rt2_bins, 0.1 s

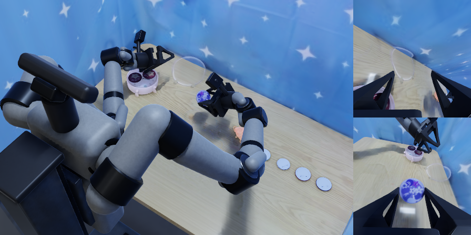R 501 -54 108, 3 87 -49, 99 5 15, 57. L 589 177 98, 83 -41 -38, 2 -66 75, 86. Camera -330 -496 1177, 52 35 -78, 56 -83 0

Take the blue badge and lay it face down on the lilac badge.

0 130 128 133 138 126 128 211 126 118 130 118 123 121 9
